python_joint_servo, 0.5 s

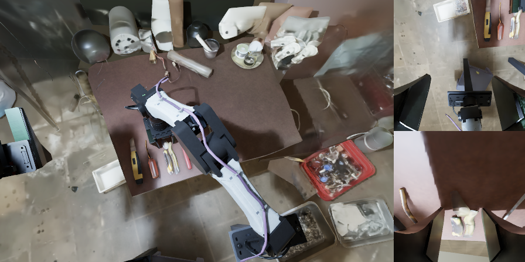R joints 28 152 118 -57 -2 24, 391 15 14, -3 3 -100, 8 -100 -3, 53. L joints 10 84 109 -86 6 10, 274 257 406, 48 -3 -88, -3 -100 1, 87. Camera 93 -34 800, 37 -9 -93, -25 -97 0
right.servo_j([0.495, 2.650, 2.057, -0.987, -0.043, 0.418])
right.gripper.move(0.053)
left.servo_j([0.177, 1.473, 1.902, -1.506, 0.106, 0.179])
left.gripper.move(0.087)

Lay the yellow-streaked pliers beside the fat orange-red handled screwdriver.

right.servo_j([0.483, 2.506, 2.002, -1.063, -0.018, 0.411])
right.gripper.move(0.055)
